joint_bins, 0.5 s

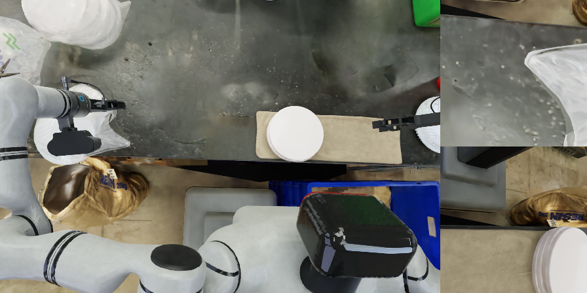R joints 26 51 -102 -66 -54 -98 -4, 287 -277 142, -2 65 -76, -3 76 65, 62. L joints -11 -63 84 75 97 85 1, 330 439 33, 25 -18 -95, -10 97 -21, 49. Camera 140 203 723, 13 -10 -99, 3 -99 10

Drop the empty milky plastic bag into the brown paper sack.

128 128 128 128 128 128 128 255 128 128 128 129 129 128 127 0
